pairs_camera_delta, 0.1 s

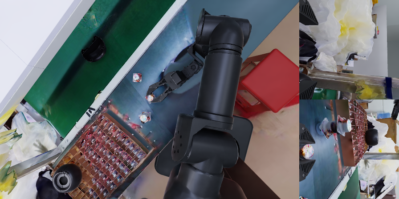R 8 -12 852, -72 53 45, -56 -83 8, 34. L -429 555 709, -80 -46 38, 47 -88 -8, 108. Camera 853, -17 2 -99

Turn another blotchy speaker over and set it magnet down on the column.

R: position x=-1 y=+0 z=-1 grip=-34
